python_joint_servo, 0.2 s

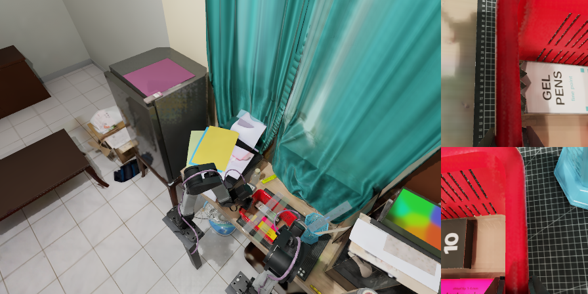R joints 4 101 25 25 -7 14, 339 -172 136, 62 17 -76, -3 -97 -24, 11. L joints -28 105 30 26 -7 -31, 335 70 136, 63 -19 -75, 1 -97 26, 10. Camera -160 -187 1264, 45 44 -78, 69 -72 0
right.servo_j([0.078, 1.758, 0.439, 0.439, -0.124, 0.237])
right.gripper.move(0.011)
left.servo_j([-0.480, 1.831, 0.521, 0.457, -0.116, -0.539])
left.gripper.move(0.010)

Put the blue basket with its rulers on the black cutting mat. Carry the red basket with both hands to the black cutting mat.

right.servo_j([0.078, 1.958, 0.406, 0.766, -0.136, 0.214])
right.gripper.move(0.000)
left.servo_j([-0.500, 1.988, 0.508, 0.673, -0.202, -0.545])
left.gripper.move(0.000)
